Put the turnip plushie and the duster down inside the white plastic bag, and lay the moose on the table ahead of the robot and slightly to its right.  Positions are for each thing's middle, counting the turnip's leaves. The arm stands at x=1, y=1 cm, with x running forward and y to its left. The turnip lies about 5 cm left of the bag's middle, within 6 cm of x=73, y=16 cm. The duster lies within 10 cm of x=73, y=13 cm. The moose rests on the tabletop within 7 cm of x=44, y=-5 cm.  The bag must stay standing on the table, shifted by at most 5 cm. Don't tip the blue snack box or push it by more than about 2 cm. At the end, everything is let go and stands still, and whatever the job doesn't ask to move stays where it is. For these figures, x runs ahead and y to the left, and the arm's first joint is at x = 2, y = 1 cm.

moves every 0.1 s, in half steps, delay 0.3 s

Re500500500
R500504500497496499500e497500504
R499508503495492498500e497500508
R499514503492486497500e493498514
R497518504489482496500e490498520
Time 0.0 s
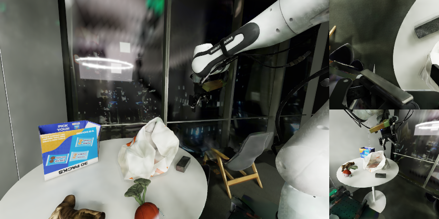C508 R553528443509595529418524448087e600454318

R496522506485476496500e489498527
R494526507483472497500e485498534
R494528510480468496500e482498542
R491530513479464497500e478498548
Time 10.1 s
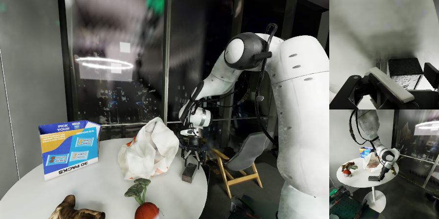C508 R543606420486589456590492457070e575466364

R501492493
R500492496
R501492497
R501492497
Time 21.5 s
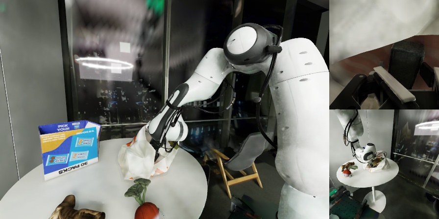C508 R481599430463591520521529407060e566468361

R502496499
R502496499
R502496499
R504496498
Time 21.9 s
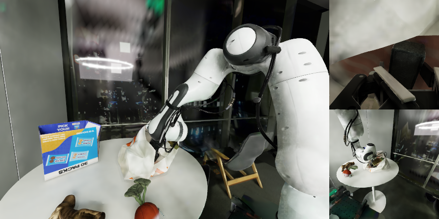C508 R481600430463591520522530407060e566468361

R502496499
R502496499
R506480508504496500500
R510462517510492502500
R515448522514490502500
R519438522519490502500
R525436515520492500500
R529438504520494500500
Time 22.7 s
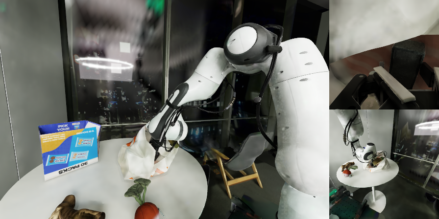C508 R481596432462590522525533409060e567467360

R536436496521496497500
R540436492521498497500
R546432485522502494528
R547428478521506497528
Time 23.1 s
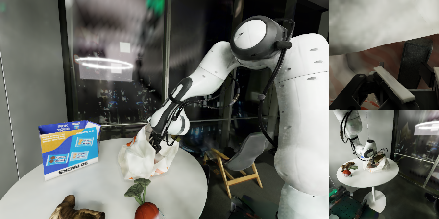C508 R482587436460587528527541413060e570463355

R544434471519510498525
R542446462513512500516
R544448457512514501507
R541462461507514501500
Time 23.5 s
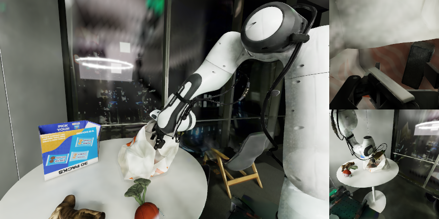C508 R487577437463585538529550418081e574460347

R552452447507524501500
R561444433507532501500
R565442418505542502500
R570444409504546505500
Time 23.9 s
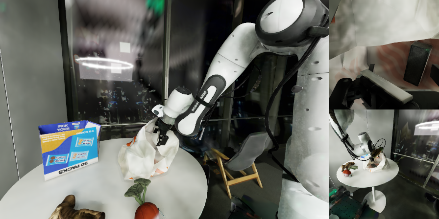C508 R492570433466582545525555420087e581456340

R563456417502540504500
R560470412499542507500
R558480408495544509500
R548492424494538507500
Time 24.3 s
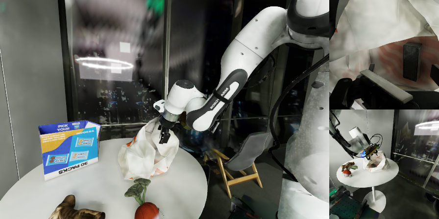C508 R497563424473581552511556418087e590454332

R542498416492540511500
R538502411490544511500
R532506427492536511500
R526508419490536511500
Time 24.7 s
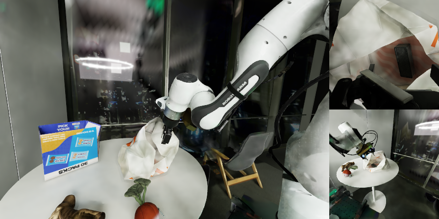C508 R502558412480582554492554416087e600454321

R526510415489540514500
R523510432490534511500
R521514424489536514500
R519516418488540517500
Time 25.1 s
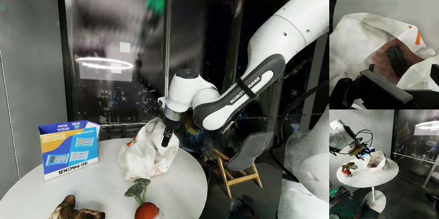C508 R504559401485584552473547416087e605455315

R518516436490532511500
R517518428489536514500
R514520422488540517500
R511526411483546521500
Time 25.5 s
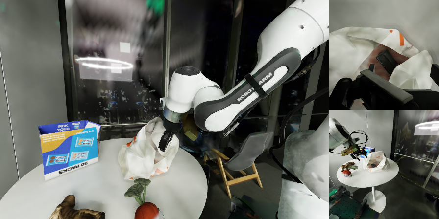C508 R505560390486586549457539419087e609456312

R509528403483548521500
R508532404482548524500
R507532406482548524500
R505534412482550524500
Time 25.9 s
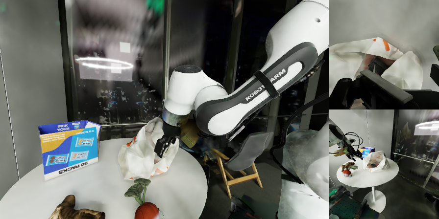C508 R504562380486589544441529424087e611457309

R504534414483550526500
R499536419483550526500
R496538420484550527500e511506490
R494538426484550527500e505504491
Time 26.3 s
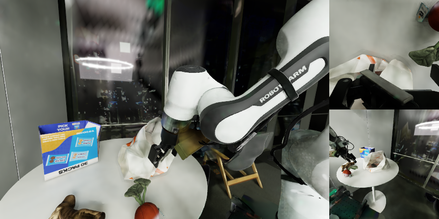C508 R503566366485591537423513437087e614458307

R492540431484548527500
R495532452490536520500
R495532461491534518500
R495530465491534518500
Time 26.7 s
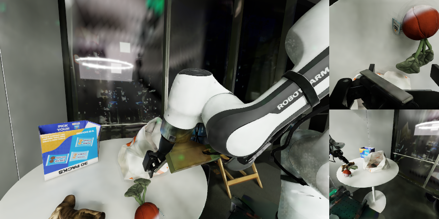C508 R501571354481593533410497457087e615458306

R494530468490534516500
R495532471490534516500
R495532476491532513500
R496532482493530512500
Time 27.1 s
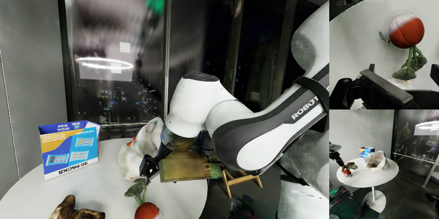C508 R500573347478592531405486472087e615459305

R496530486494526510500
R497526495494520507500
R496528497494524507500
R497530499494532510500
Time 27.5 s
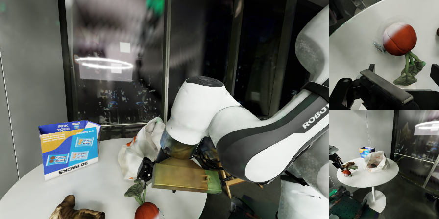C508 R499575342475592530403479486087e615459304

R496532497492536511500
R497530499494528507500
R499524503495518504500
R500520504497510504500
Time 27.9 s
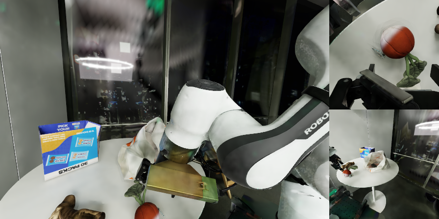C508 R498577341475592530403475497087e613459303

R500516504498506501500
R502516504
R502516504
R501516502
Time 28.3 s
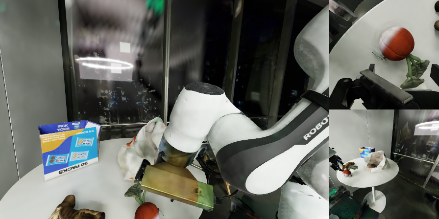C508 R498578341475592530404472505087e611459302

R501512502
R500508500
R500502500
hold
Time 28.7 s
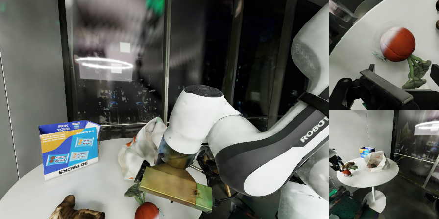C508 R498580341475592530404472507087e610458302

hold
R501496502
R501496502
R501496502
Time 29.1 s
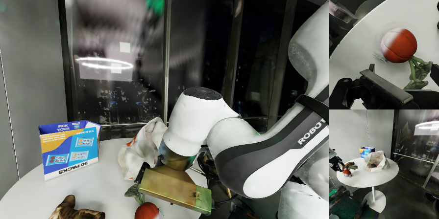C508 R498581341476592530404473507087e608458302

R501496502
R501496502
R500496500
hold
R491512495505514496500
R482530491511530490500
R473554490515540484500
R464570490514546482500
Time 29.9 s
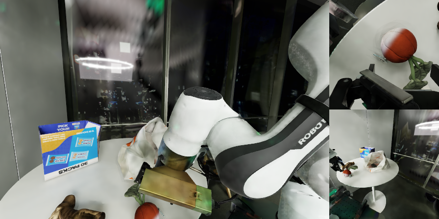C508 R498581341476592530404472507087e607458301

R466560489506536484500
R467558496497526488500
R473552499494516492500
R480550505495512494500
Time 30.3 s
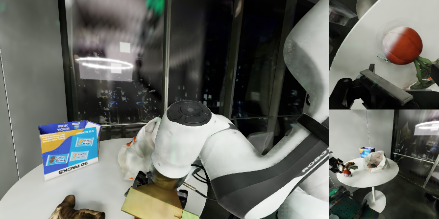C508 R497587341486589544406475521087e598459296

R486546502493510494500
R484538499494508496500
R482530495492506497500
R481524493493504499500
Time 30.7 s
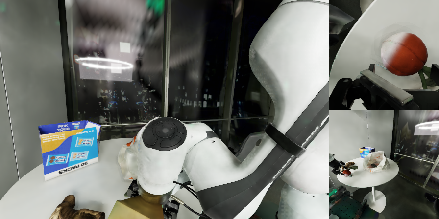C508 R494594343493588547407477528087e584458299

R484520494493504499500e466502523
R486520493493504499500e470502516
R487520495
R486514493
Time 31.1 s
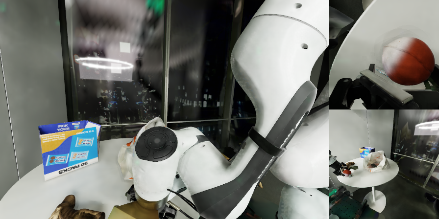C508 R494599344495588547407479531087e578458303

R488508493
R487502491
R487500491
R489498490
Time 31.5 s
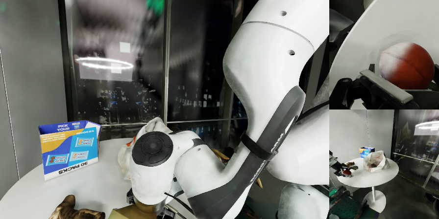C508 R494602345497589546407480532087e574459303

R489498490
R489498492
R494500492
R497502495
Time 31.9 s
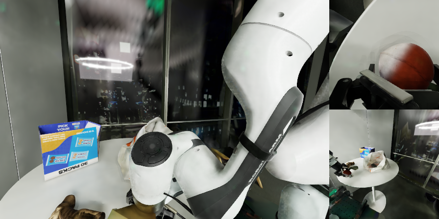C508 R493602345496589546408480532087e574459303

R500502496
hold
hold
hold
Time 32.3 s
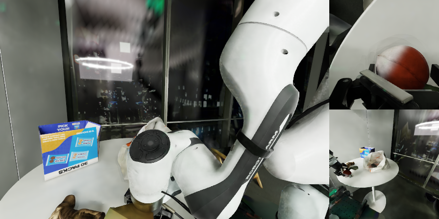C508 R492602344496590544408480533087e573459305

hold
hold
R502500504
R502498504504500498460
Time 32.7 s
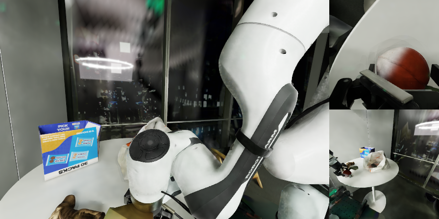C508 R492602343496590543408480533087e573459305

R502498504504500498460
R502498504504500498460
R503498505504500498460
R503498505504500498460
